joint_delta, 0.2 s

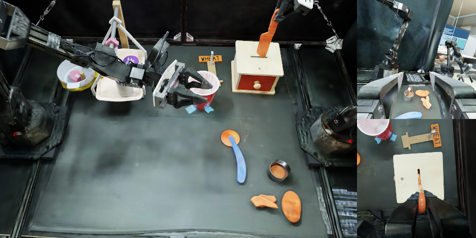R joints -67 -17 13 22 80 -62, 256 -269 276, 5 41 -91, 100 -9 1, 4. L joints 9 7 32 34 -54 -38, -16 -58 268, -31 -94 11, -92 33 23, 45. Camera -427 -3 812, 52 1 -85, 3 -100 0

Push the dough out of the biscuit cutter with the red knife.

R528498452493551517496 L544592404590418466499
